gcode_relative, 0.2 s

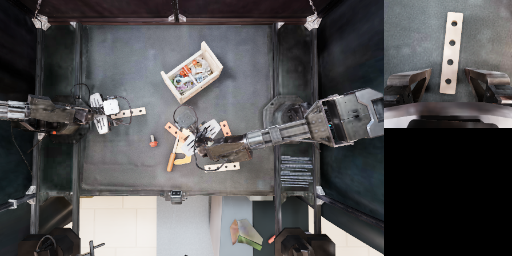R -53 -73 82, 26 22 -94, -65 76 0, 48. L 26 252 13, 11 -40 -91, -97 -25 -1, 58. Camera -65 -60 817, 4 0 -100, 0 -100 0

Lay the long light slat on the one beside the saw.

T1 G91 G1 X1.1 Y25.7 Z-3.3 A0.4 B-0.3 C3.5 S49.3
T2 G91 G1 X0.0 Y-0.2 Z-0.3 A0.0 B0.0 C0.0 S57.8
